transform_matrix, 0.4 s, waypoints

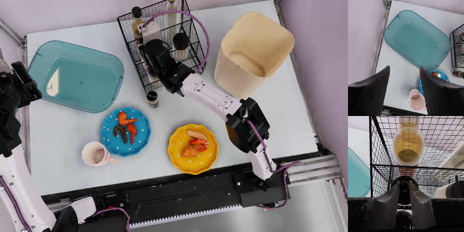R 525 32 188, 90 26 -35, 28 -96 -1, 16. L 352 371 385, 80 15 -58, 18 -98 0, 54. Camera 25 17 1046, 26 -4 -97, -17 -99 -1
right matrix: 0.340 0.281 0.898 0.525 0.093 -0.960 0.265 0.032 0.936 -0.007 -0.352 0.188; gripper: 0.016
left matrix: 0.575 0.177 0.798 0.352 0.101 -0.984 0.146 0.371 0.812 -0.004 -0.584 0.385; gripper: 0.054

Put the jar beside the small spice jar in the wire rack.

right matrix: 0.321 0.289 0.902 0.523 0.083 -0.957 0.277 0.030 0.943 -0.014 -0.331 0.176; gripper: 0.000
left matrix: 0.575 0.180 0.798 0.352 0.102 -0.984 0.148 0.371 0.812 -0.004 -0.584 0.385
